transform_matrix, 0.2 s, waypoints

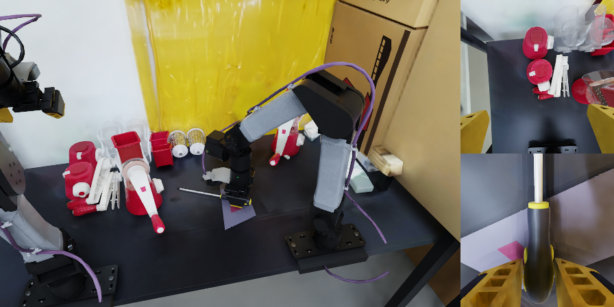R 183 -123 19, -1 0 -100, 88 -47 -1, 28. L 278 358 312, 45 1 -89, 0 -100 -1, 93. Camera -371 20 665, 76 -16 -63, -20 -98 1
right matrix: 0.468 0.883 -0.011 0.183 0.884 -0.468 -0.004 -0.123 -0.008 -0.008 -1.000 0.019; gripper: 0.028
left matrix: 0.892 0.003 0.452 0.278 -0.001 -1.000 0.009 0.358 0.452 -0.008 -0.892 0.312; gripper: 0.093

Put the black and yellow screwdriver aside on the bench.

right matrix: 0.497 0.868 -0.014 0.181 0.868 -0.497 -0.006 -0.128 -0.012 -0.009 -1.000 0.048; gripper: 0.020
